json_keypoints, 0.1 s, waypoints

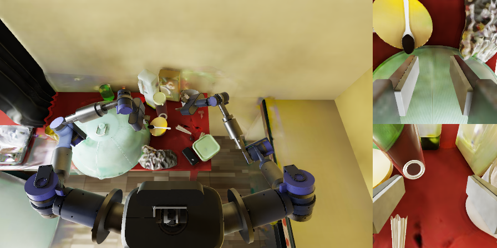R 642 -7 151, 34 60 -73, 85 -53 -3, 61. L 470 199 213, -2 -14 -99, -100 4 1, 30. Camera -92 -32 1332, 46 -1 -89, 0 -100 1
{"right": {"points": [600.6, -78.4, 238.0, 607.5, 14.5, 152.2, 676.3, -28.1, 149.8]}, "left": {"points": [471.7, 216.4, 332.1, 444.6, 200.5, 213.6, 494.9, 198.3, 213.1]}}

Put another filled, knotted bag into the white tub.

{"right": {"points": [569.4, -20.6, 196.4, 551.7, 45.1, 89.8, 622.8, 8.9, 85.6]}, "left": {"points": [471.9, 218.1, 332.2, 445.0, 200.6, 213.8, 495.3, 198.6, 213.4]}}
